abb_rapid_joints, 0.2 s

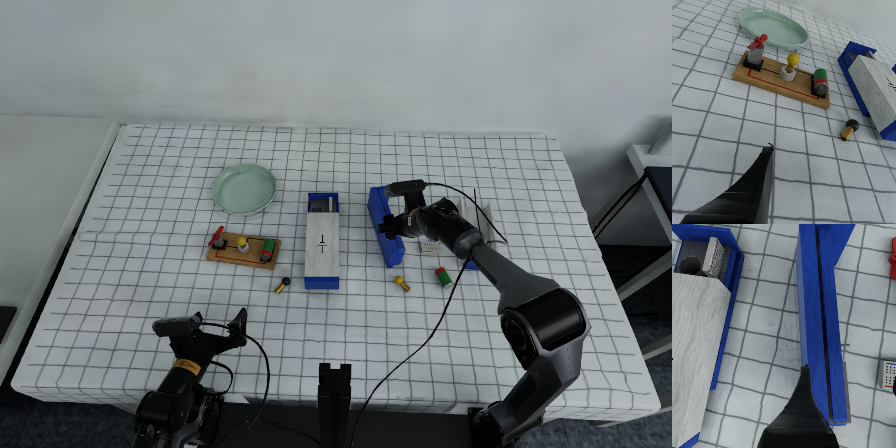R joints 26 100 -74 -7 37 19, 403 -114 127, 48 16 -86, 24 -97 -5, 59. L joints -6 0 0 -6 28 -16, 166 268 114, 89 -15 -43, 0 -95 32, 100. Camera -133 21 928, 55 2 -83, 5 -100 1
T_ROB_R: MoveAbsJ [25.7,99.6,-73.9,-6.7,37.2,18.8], vmax, fine, tool0;
T_ROB_R: g_MoveTo 59.1;
T_ROB_L: MoveAbsJ [-6.2,0.1,-0.3,-5.5,27.9,-16.4], vmax, fine, tool0;
T_ROB_L: g_MoveTo 99.8;

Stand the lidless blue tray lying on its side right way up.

T_ROB_R: MoveAbsJ [26.2,102.0,-75.9,-7.5,36.5,19.5], vmax, fine, tool0;
T_ROB_R: g_MoveTo 57.6;
